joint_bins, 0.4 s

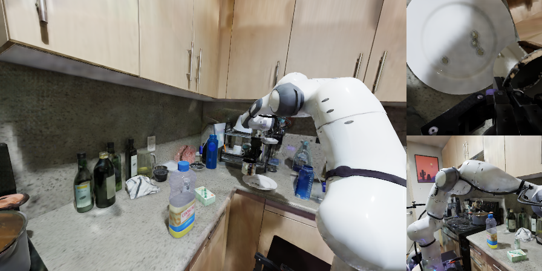R joints -40 28 -19 -89 13 113 -44, 389 -547 154, 0 8 -100, 33 94 7, 3. Camera 146 380 468, 58 -80 -17, -80 -59 7

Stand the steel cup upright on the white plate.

107 145 128 144 133 126 109 0
